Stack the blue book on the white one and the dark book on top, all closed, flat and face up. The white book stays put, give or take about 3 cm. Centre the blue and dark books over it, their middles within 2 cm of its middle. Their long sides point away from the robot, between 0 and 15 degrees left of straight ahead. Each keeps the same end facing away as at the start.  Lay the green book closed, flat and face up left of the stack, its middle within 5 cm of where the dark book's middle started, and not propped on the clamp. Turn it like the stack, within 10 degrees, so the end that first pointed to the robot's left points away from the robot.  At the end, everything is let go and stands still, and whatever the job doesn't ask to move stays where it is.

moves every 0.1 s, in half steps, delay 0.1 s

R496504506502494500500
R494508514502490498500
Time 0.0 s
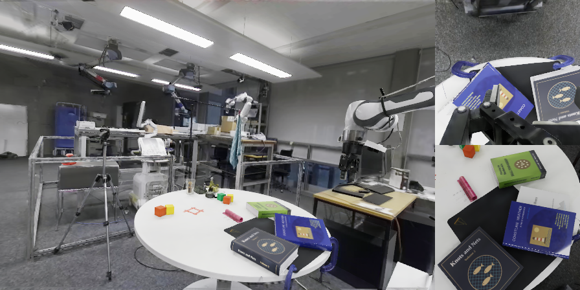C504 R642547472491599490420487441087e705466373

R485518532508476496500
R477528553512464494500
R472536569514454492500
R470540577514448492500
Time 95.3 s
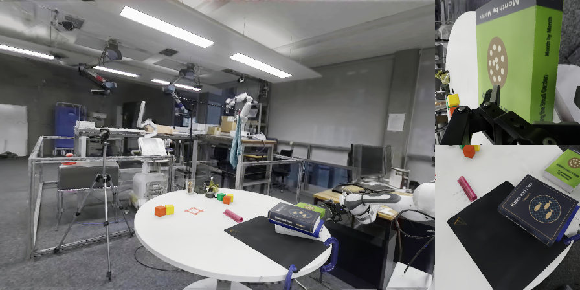C504 R686629598447553566541584465087e738557453

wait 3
R496504500
R494506502
R484516510
R479524519
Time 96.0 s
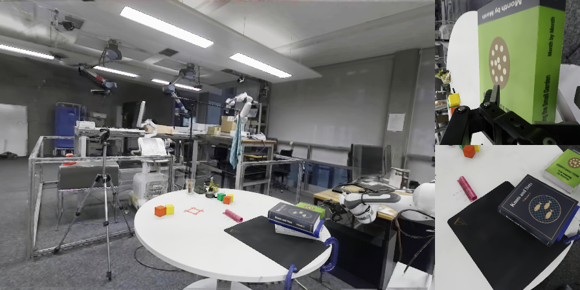C504 R685629599447553566541584465087e737557453

R475530527
R473534531
R475534535
R477532535
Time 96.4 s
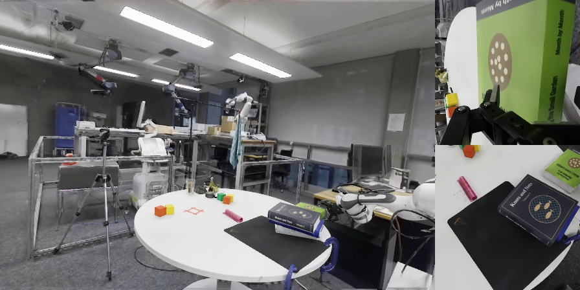C504 R681632601447554565542583465087e734559456

R479528537
R479524537
R481522537
R481522535
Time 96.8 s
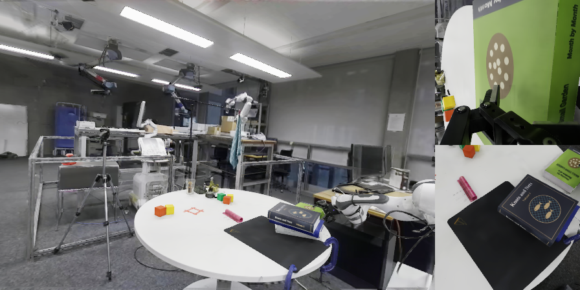C504 R678634606448555565542583464087e728561459

R487514526
R493508518
R496496514
R498486510504500504500
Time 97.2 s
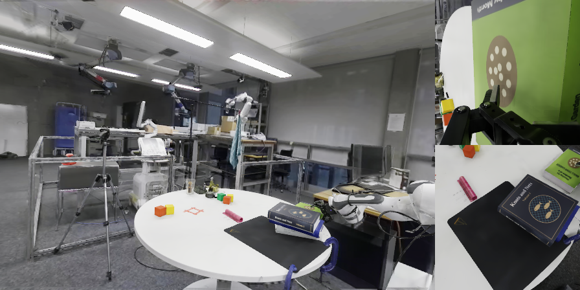C504 R676636608448556565543583463087e725563461

R496470510506500508500
R494454512508500510500
R492438514510500512500
R490424516512500514500
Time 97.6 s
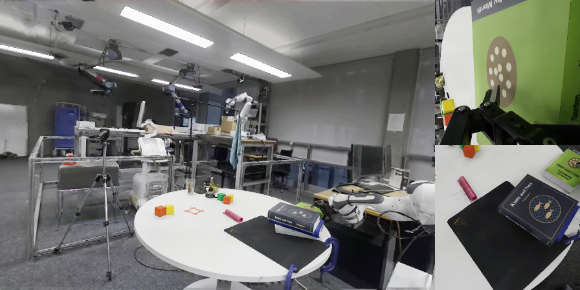C504 R676635608448555565541583463087e725563461

R488414514514500514500
R484408512514500512500
R482408510512498510487
R480406509510498508487
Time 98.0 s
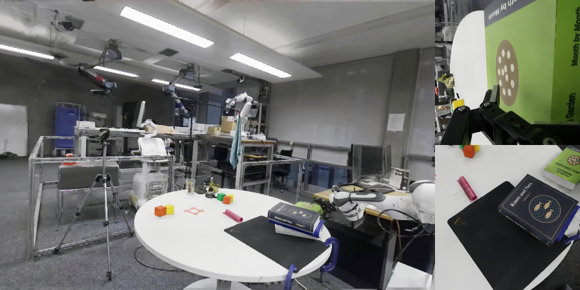C504 R676628610446551567538586465085e726562461

R480412507510498508471
R482418504508498506481
R488436498506500506460
R490450494506500506462
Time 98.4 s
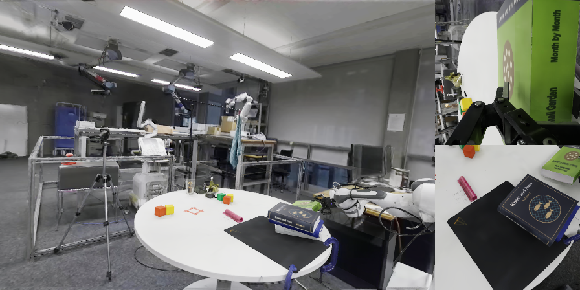C504 R676622611445550568538587467056e727560460

R492458492504500506460
R494464492504502506460
R496464492504500506460
R496464492504500506460
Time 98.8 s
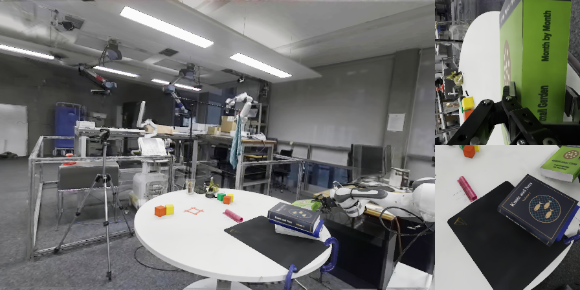C504 R676622610445549568538587468052e728560460

R496464494504500506490
R496466494504500506490
R496466496504500506490
R496466496504502506490
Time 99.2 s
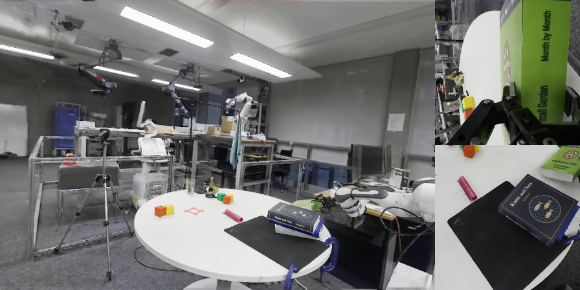C504 R676621610445549568537587467052e729559460

R496466496504500504490
R496470498
R500480500504500500460
R502488504504502500460
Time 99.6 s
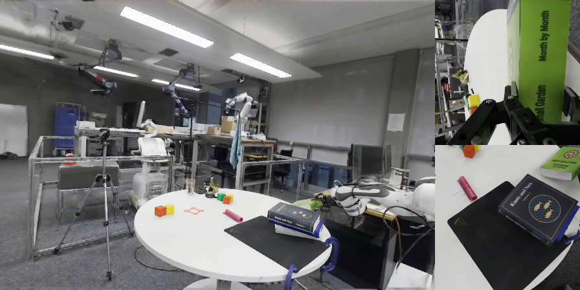C504 R675618609444547568535588468048e730558459

R504496504502502498460
R504496506502502498460
R504496506
R504496506
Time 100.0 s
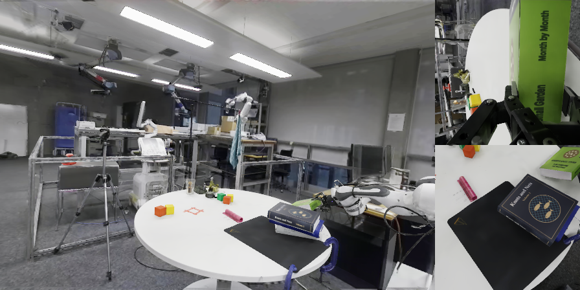C504 R675618609444547568535588469048e731557459

R502486506
R500476508
R496450510498504494490
R492426512496506492490
R486398514492508492490
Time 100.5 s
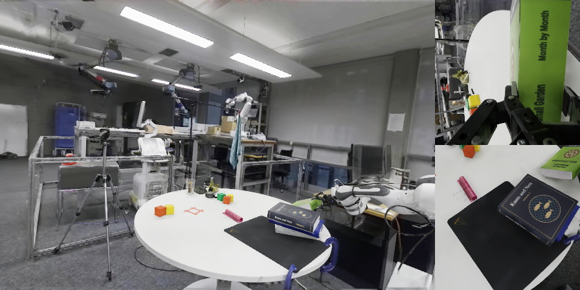C504 R675615609446548569537587468048e730553460

R480380515490508492490
R478368515490510494490
R476360515490512494490
R476358515490512494490
